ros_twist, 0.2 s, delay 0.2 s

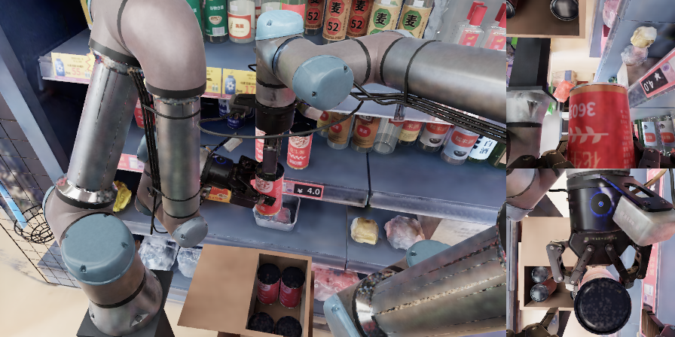R 230 -4 -128, -1 0 -100, 100 -9 -1, 87. L 234 -9 -209, -4 -94 -34, 100 -4 0, 66. Camera -328 -6 373, 74 6 -67, 8 -100 0

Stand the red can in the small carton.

right_twist: {linear: {x: 0.000, y: 0.000, z: 0.000}, angular: {x: 0.00, y: 0.00, z: 0.00}}
right_gripper: {position: 0.087}
left_twist: {linear: {x: -0.002, y: -0.003, z: 0.009}, angular: {x: 0.00, y: 0.00, z: 0.00}}
left_gripper: {position: 0.026}
